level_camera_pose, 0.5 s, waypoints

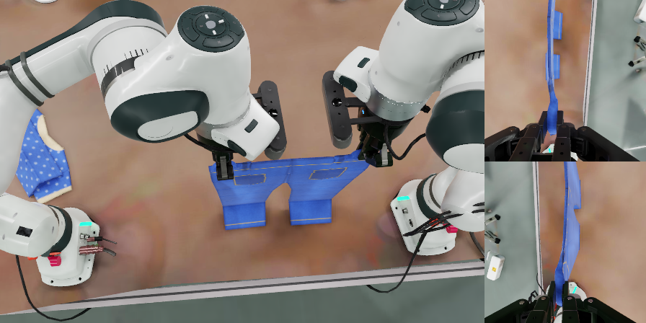R 222 704 215, 3 99 -16, -9 16 98, 12. L -39 707 194, 0 99 -16, 11 -16 -98, 12. Camera 1202, -1 96 27, 100 1 0
R556676304503599484491516598012 L490677299500599484511484402012

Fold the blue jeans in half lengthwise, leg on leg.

R554685325502599484490516598000 L490685318501599485510485402000
